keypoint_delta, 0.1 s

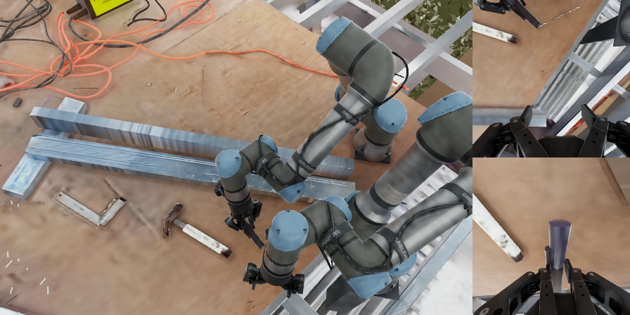R 38 1223 445, 21 93 -29, 82 0 58, 27. L 90 1035 204, -4 98 -19, 98 0 -22, 88. Camera 1287, 0 86 51, 100 0 0

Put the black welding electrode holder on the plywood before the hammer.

R500500500523501516478501485 L500500500496501501504500499
